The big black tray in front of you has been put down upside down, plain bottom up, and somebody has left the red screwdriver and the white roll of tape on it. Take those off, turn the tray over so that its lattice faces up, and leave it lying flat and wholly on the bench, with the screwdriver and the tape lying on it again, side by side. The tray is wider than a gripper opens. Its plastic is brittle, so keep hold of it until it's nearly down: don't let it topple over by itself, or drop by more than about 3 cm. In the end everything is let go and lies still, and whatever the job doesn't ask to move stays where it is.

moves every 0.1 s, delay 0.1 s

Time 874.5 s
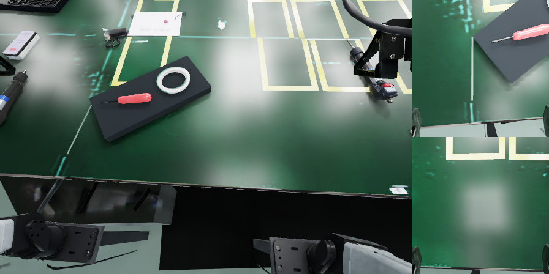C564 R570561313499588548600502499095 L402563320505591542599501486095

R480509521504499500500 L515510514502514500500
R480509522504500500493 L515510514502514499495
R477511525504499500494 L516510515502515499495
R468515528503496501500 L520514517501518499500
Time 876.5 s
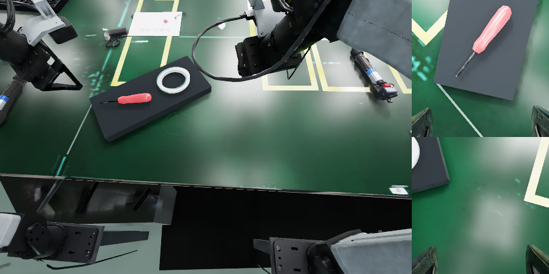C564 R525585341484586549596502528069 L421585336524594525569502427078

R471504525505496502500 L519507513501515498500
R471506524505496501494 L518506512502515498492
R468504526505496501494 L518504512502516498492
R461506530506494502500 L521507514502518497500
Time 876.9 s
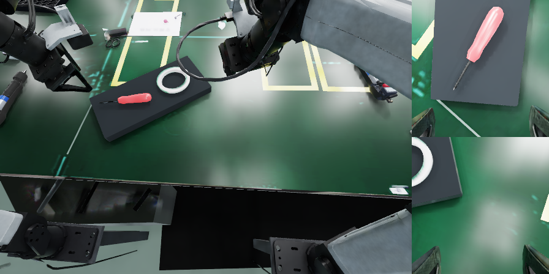C564 R516589347481585549594502533064 L424590339526595520558501419073

R469505524505495501500 L518506511501515497500
R471507523504495501493 L517507509501515497500
R469507524505494501493 L517506509501516497495
R462509529505492502500 L519507511500518498500
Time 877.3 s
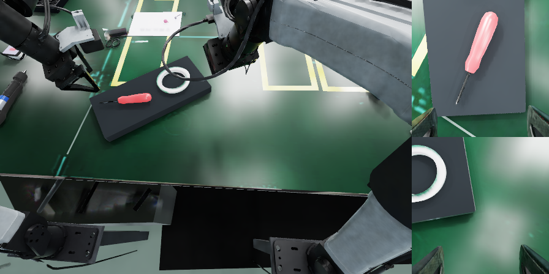C564 R507593353478584550593502538059 L428593342528595516547501412070

R469508521504493501500 L517506509500515497500
R469511521504494501494 L519511507499515498500
R469511521504494501494 L520514507498515498500
R465511524505494502500 L522516509498515497500
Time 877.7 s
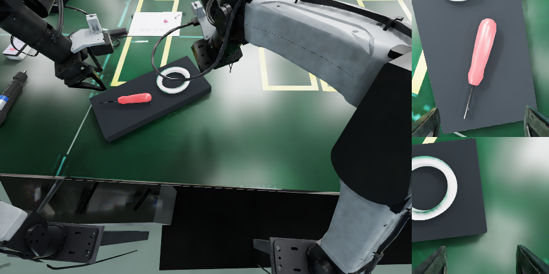C564 R499598359476583550591501542054 L431597345528595512534502406066

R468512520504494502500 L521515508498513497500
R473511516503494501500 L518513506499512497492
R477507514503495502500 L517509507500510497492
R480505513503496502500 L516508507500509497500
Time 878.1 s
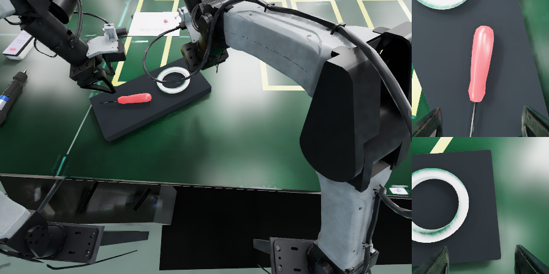C564 R492603365474582550589500546053 L435603348529596506523500403061

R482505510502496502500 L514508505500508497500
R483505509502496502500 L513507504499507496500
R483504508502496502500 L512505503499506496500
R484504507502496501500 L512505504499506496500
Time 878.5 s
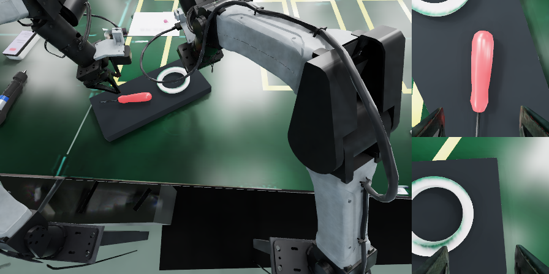C564 R489605367472582551588500548053 L436606349529596505517500402059

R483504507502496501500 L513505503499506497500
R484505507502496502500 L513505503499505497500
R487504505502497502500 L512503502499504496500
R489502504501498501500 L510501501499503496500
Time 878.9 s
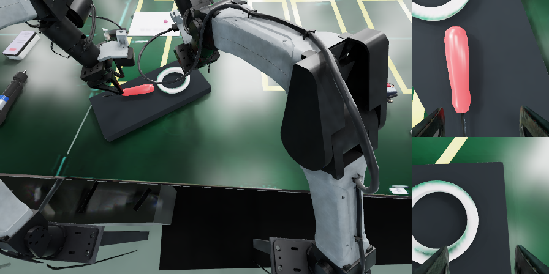C564 R487606368472581551587500549053 L438608350529596504514500401059

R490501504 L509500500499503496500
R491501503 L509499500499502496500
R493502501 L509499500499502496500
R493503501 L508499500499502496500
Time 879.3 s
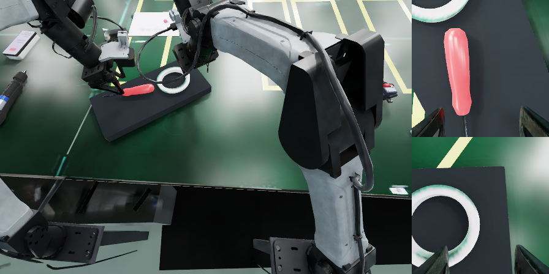C564 R486606369471581551587500550053 L438608350529596504513500401059

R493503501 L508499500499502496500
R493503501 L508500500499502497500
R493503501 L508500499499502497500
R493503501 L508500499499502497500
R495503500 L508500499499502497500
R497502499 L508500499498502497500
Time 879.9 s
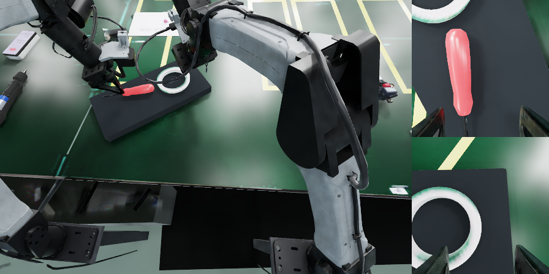C564 R485606370471581551587500550053 L438608351529596504513500401059

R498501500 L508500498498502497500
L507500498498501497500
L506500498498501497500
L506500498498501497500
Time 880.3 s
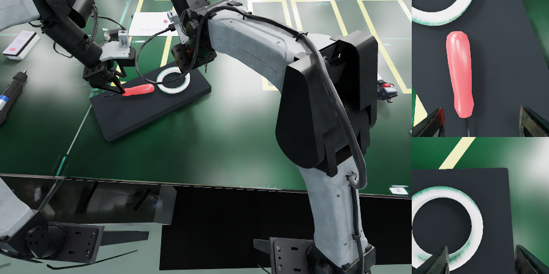C564 R485607369471581551586500550053 L439608351530595504512500401059

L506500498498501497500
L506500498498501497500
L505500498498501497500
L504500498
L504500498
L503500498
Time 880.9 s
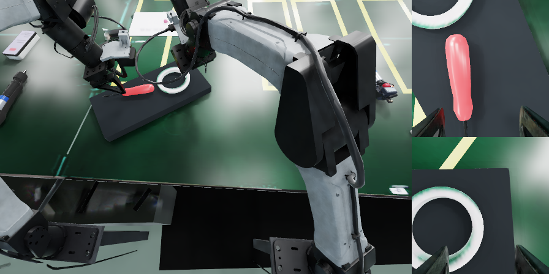C564 R484607370470581551586500551053 L439608351531595504512500401059

L503500498
L503500498
L503500498
R495508507500499501500 L509506508498498499500
R490516515 L515513517498495498500
R489528517 L517524520498494498500
R491534513 L514530516498493498500
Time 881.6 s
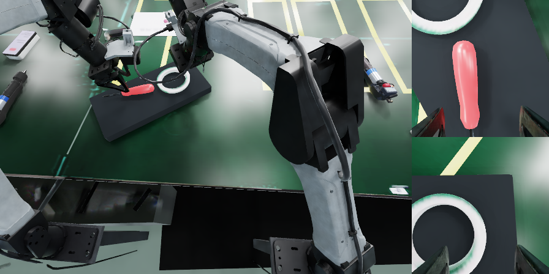C564 R482609372469580551586500552053 L442611354531595503513499401059

R495526507 L509523512499494499500
R496516507 L505520508500495499500
R497508506504500502500 L503520503499496499500
R497507505504500502500 L502522500
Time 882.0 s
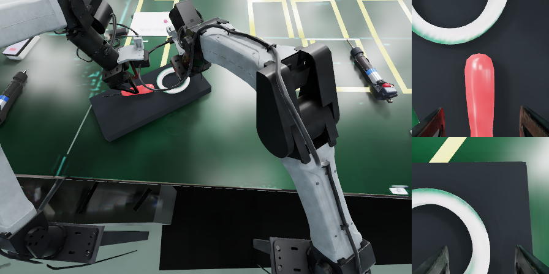C564 R481619374470582549586501552053 L444617358532595504517499401059

R499511502 L502520499
R500510501 L502518499
R500510501 L502516499
R500512500 L501515498
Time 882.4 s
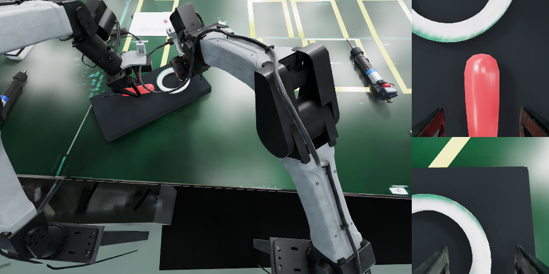C564 R480621375469581551586501552053 L444622358532595504518499402059

R500513500 L501516498
R501515500 L501516497
R501517499 L501516497
R502515498 L501513497
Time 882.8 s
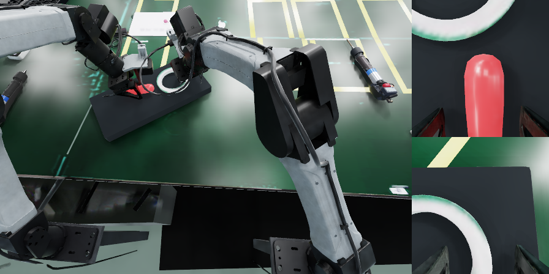C564 R480622375468580551585501552053 L444624358532595505518499402059

R501512499 L501510497
R501509499 L501509497
R501509499 L501509497
R501509499 L501509497
R501509499 L501509497
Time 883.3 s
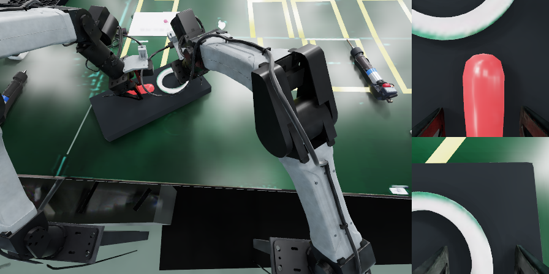C564 R480624375469580551585500552053 L444625358532595505518499402059

R502509498 L501509497
R502509498 L501509497
R502509498499500499460 L501509497499499500460
R502508498499500499460 L501509497499499500460
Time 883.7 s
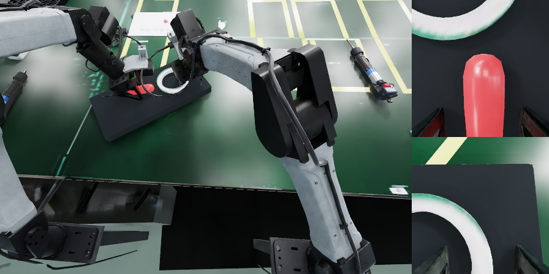C564 R480624376468580552585500552043 L444625359532595506518500402049

R502508497499500499477 L501508495497500500477
R507511497498501498491 L500508493496500500491
R507511497498501498492 L500508493496500500491
R507511497498501497492 L500508493496500500491
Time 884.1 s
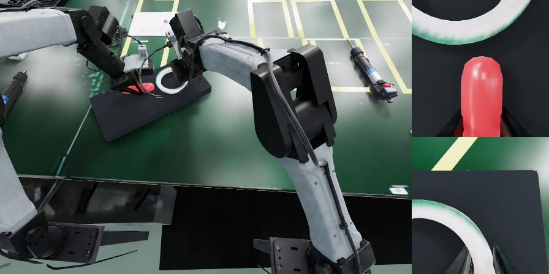C564 R478623376466578552585501553019 L445625359533594507518501402026

R508511497498502497490 L500508493496500500490
R508511497498502497490 L500508493496500500490
R507511497498502498490 L500508493496500500490
R507511497498501498490 L500508493496500500490
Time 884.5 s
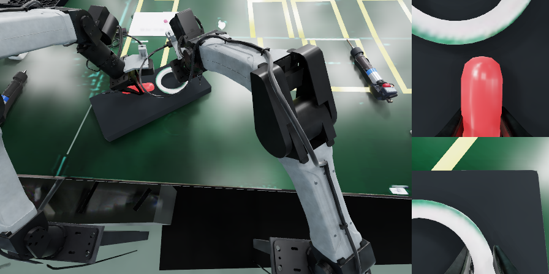C564 R478623376466578552585501553019 L445625359533594507518501402026

R507511496498501498490 L500508493496500500490
R507511497498501498490 L500508494497500500490
R507511497498502498490 L500508495
R508511497498502497490 L500508495
R508497497498503497490 L500495494497498500490
R507484497498503498490 L500482494497497500490
R511468495498504498490 L498466494497494500490
R513453495499506498490 L495451494498493500490
R525454492501508499490 L488451498501489500490
R537457488502510501490 L480456499505486500490
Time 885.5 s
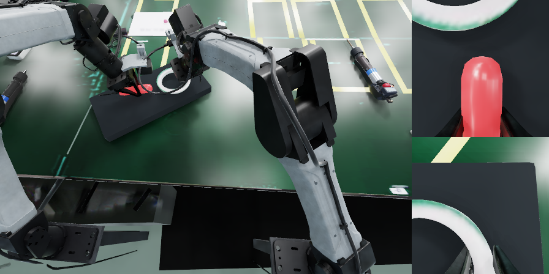C564 R480621374469582549585501552019 L444622356532595501522493403026

R545461485503512501490 L474461498506484500490
R547465489505512502490 L467465497507482500490
R550468496507513503490 L463469501508481501490
R551472495507513503490 L461472502509481501490
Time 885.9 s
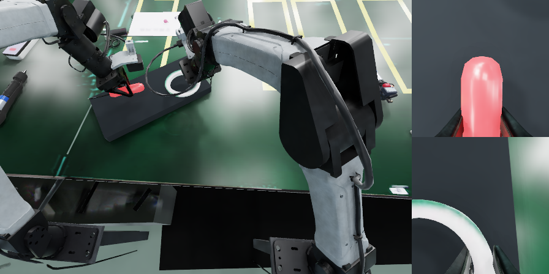C564 R490617366474584548588501547019 L438618351531595501535490407026

R535473500507511503490 L472473507510487501490
R533472500508510503490 L472473508511487502490
R535472498508510504490 L470473507511486502490
R545475491507511503490 L464474503510483503490
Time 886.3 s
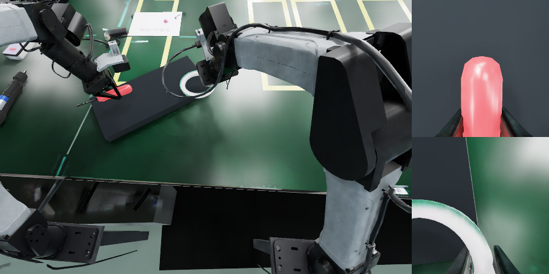C564 R502616362478584550592500540019 L430618349531595505547489413026

R536473497507510503490 L469473507511486503490
R536472499508510503490 L469473508511486503490
R536475497508510503490 L468475506511486503490
R544479490506511502490 L463476503510484504490
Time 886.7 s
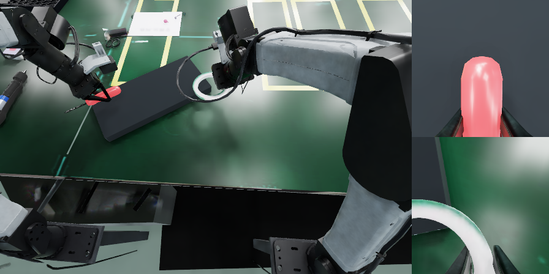C564 R512615359481583552594500534019 L422618346530595509558489420026

R535478495506510502490 L469475506510486504490
R536477497507510502490 L469474507510486504490
R538478494507510502490 L467475505510486504490
R545481488506511502490 L461476501510483504490
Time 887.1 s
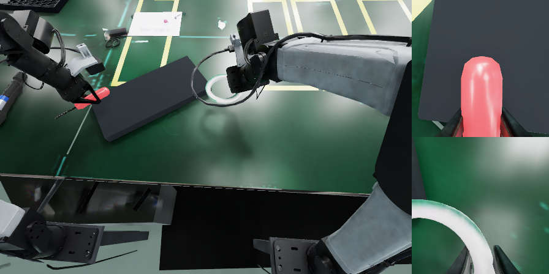C564 R523615355485583553596500527019 L415617344528595512568490428026

R536480493506509502490 L467476504510486505490
R535480494506509502490 L468476505510486505490
R536481492506509501490 L467477505510486505490
R543484486505510501490 L461478501509484505490
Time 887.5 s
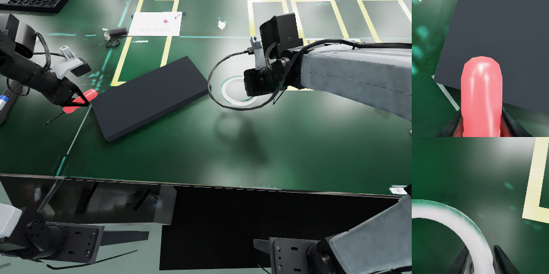C564 R534614351489583555598500519019 L407617342525595516577490437026

R535483491505508501490 L466477504509487505490
R535483492506508501490 L466476504509486506490
R535484491506507500490 L466477503509486506490
R542486485505508500490 L461477500509483506490
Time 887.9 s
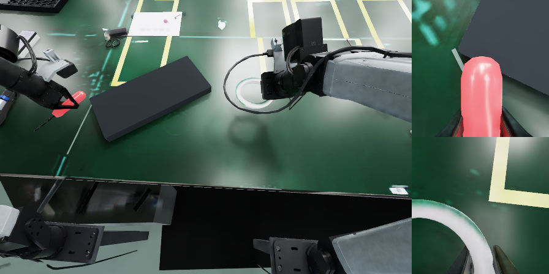C564 R545613347494583556599500511019 L399617340523596518585490448026

R533485490505506500490 L466477502509486506490
R532484490505506500490 L465477503509486507490
R533486488505505501490 L464478502509486507490
R540488484504507501490 L459478499508484507490
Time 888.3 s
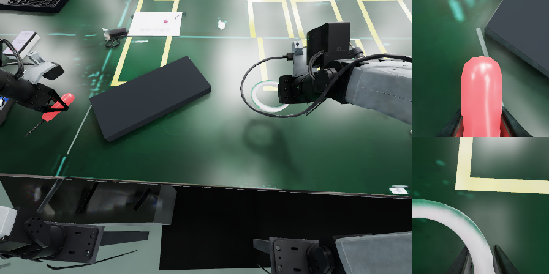C564 R556612343498582557600500503019 L391617338520596521591490459026

R532488489505506500490 L465478501508486507490
R530487489505505500490 L467479502508487507490
R532488487504505500490 L468480501508486507490
R538489483504506500490 L464481500508484507490
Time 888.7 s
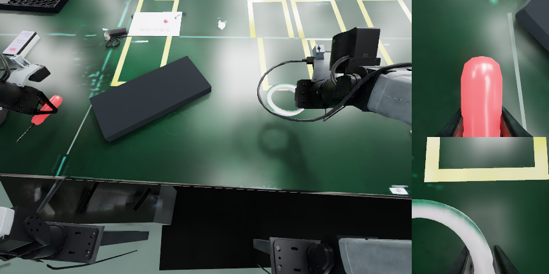C564 R566612339502582557600500497019 L384617335516596523595491471026

R542497483504508500490 L464490500508485508490
R535508483504507500490 L468499503508487508490
R520519490504504500490 L477509505508490508490
R510522497505503499490 L481512509508492508490
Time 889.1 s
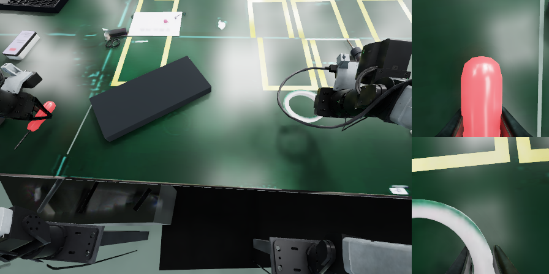C564 R578615333506583556599501488019 L378621332513596524598491483026

R505514504505501499490 L482506512508493508490
R504513505505502499490 L481504514508494508490
R505510506505502499490 L482502514508494508490
R504511504505502499490 L483503512507495508490
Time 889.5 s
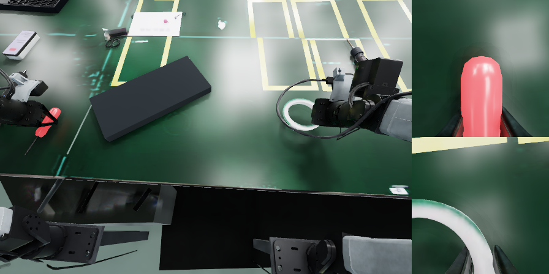C564 R579623332507582556599500487019 L377628332512596526599492487026

R505509502504503499490 L484501511506495507490
R505506502504503499490 L484498512506496507490
R505504503504503499490 L484496512506497507490
R505504502504503499490 L484498512506497507490
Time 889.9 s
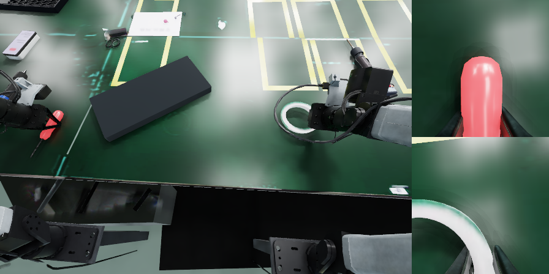C564 R579627333507582557599500487019 L377631332511596526599492489026

R504505501503503499490 L484501512506497507490
R504505500503503499490 L484503512506497507490
R504504501503503500490 L484505512506497508490
R504502500502503500490 L483505512506497508490
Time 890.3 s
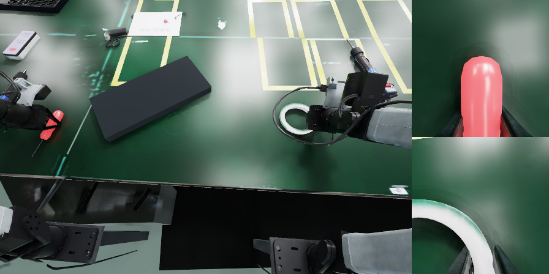C564 R580630333507581558599500487019 L377631332512596527599491489025

R504500500502503500490 L483505511505497508490
R500500500500500500490 L500500500500500500490
L500500500
hold
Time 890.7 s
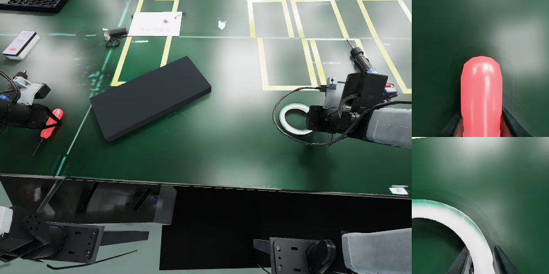C564 R580630333507581558599500487019 L377631333511595530599492489025

hold
R500498500 L500497498
R500496500 L500494498
R500496500500500500531 L500494499499500500534
R500496500500500500531 L500494500500500500534
R500496500500500500521 L497495499500499502522
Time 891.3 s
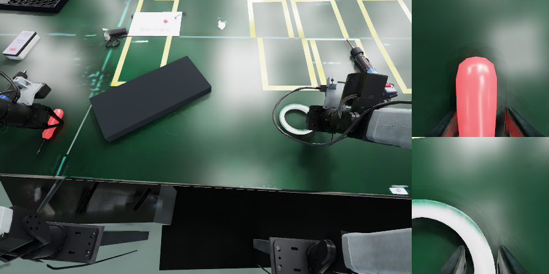C564 R579630333507581558599500487037 L378631333514595529599489488047

R500496500 L491497499500498504500
R500496501 L491497499499498504500
R500496501 L491497499499498505500
R500482501500500501500 L491484499499498504500
R500469501 L491472499499497503500
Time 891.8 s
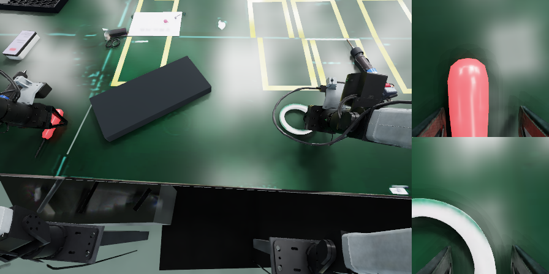C564 R579630333507582557599500487047 L379631333515594529599488487058

R495453504499499504500 L494457499500495501500
R489442505498499506500 L495444501502494501500
R476457508495498510494 L501448500503492498492
R464479507492498513494 L506458497504490495492
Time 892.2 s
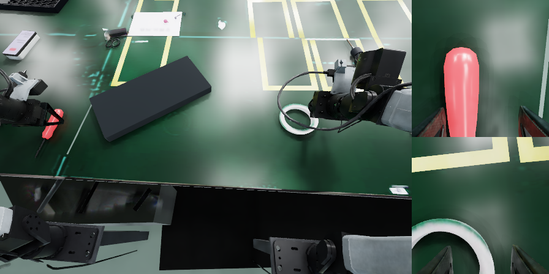C564 R578617338505581558599503489047 L380625331518595524598484491056

R457498504489498515500 L510471494503489493495
R457507505487499515493 L513479493502488492492
R459505509488500515494 L515482492502488491493
R461499512490500515500 L515482493503487491500
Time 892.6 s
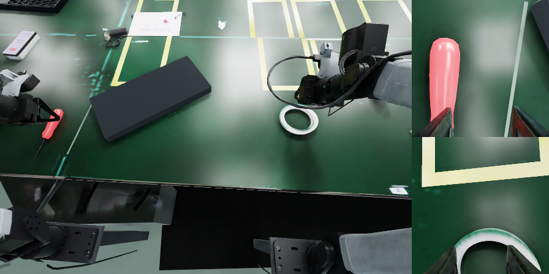C564 R566615343492585552599514494039 L384620328524594524597475501045

R460497513491500515493 L516482494504488492492
R460497513491500515493 L517482495504488492492
R459498512490500515500 L517482496505488492500
R459498512490500515494 L516483498505488492492
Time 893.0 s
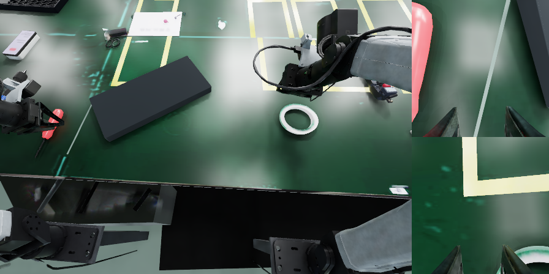C564 R553615350479587545597526495032 L391620324532591524592464512037

R459498512490500515494 L516483498505488492493
R460498512490499514500 L515483500505488492500
R459497512489499514493 L516483500506488492492
R459497512489499515493 L516484500506488492492
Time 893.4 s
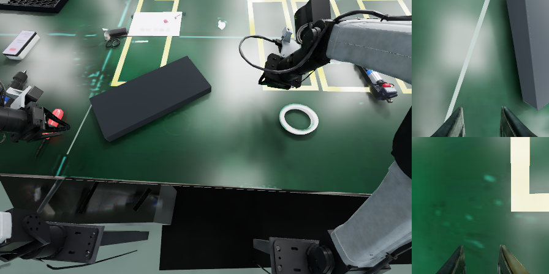C564 R540615357467586538593538496026 L397620320540588526586454524028

R460497511489499515495 L515484501506488492500
R460497510489499515493 L514485502506488492493
R459497510488499515493 L514486503506488492493
R459497510488499514500 L514487503506488492500
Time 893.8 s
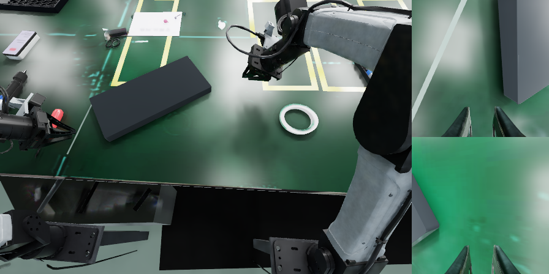C564 R527616364455584530587549496018 L404620316547584529577446534018

R460501509488498515494 L513490506506488492494
R464505507488498514494 L511493509506488492494
R469507504488498513500 L509494511507489493500
R475505502489499511500 L506492512507491495500
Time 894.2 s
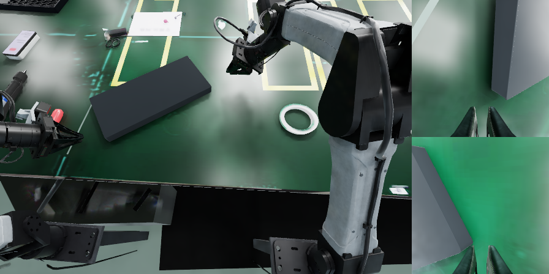C564 R515617371443579523580559494011 L410622314552579532566439544011

R481504499490499510500 L502491515508492497500
R485503498492499509500 L500491517509494498500
R488503498493499508500 L499493516509495499500
R490503497493500506500 L499493514508496500500
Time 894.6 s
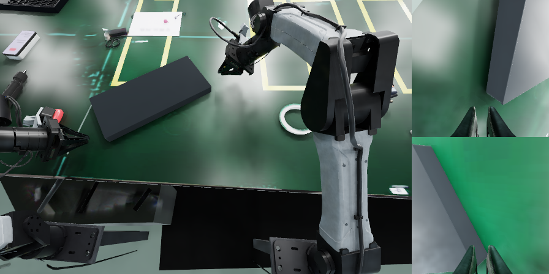C564 R509620373436575517575566492011 L413624314555575535558435549011

R490502497494500505500 L499494514507496501500
R491502497494500505500 L499495513507496501500
R491501498495499505500 L498495513507496501500
R492502498495499505500 L497496512506497500500
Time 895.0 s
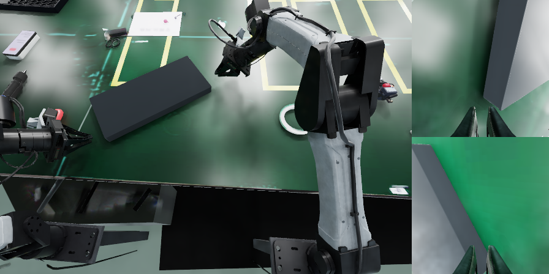C564 R507622374433573515573568490011 L414625315556574538555433550011

R494501497495500504500 L497494513506497501500
R496500495495500503500 L496492512506498502500
R497497495496500503500 L496491511507499503500
R498496495497500502500 L495491510507499503500
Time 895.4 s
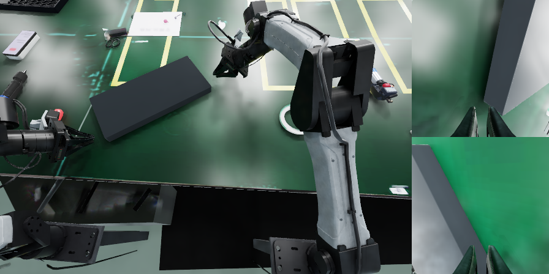C564 R506624374432572513571570490011 L414626316557573539552432551011

R498497496497500502500 L495491510507499503500
R499497496497500502500 L495491509506499503500
R499497496497500502500 L495490510506499503500
R499497496497500501500 L495490509506499503500
